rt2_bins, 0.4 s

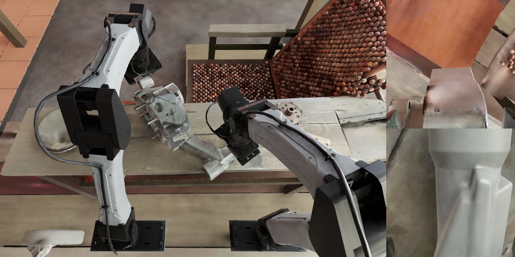R 249 -116 70, 13 -3 -99, -80 -59 -9, 81. L 480 184 139, 24 16 -96, 59 -81 2, 70. Camera -7 6 696, 46 1 -89, 0 -100 -1

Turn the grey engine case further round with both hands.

0 128 128 117 125 138 128 47 128 128 117 129 133 128 74
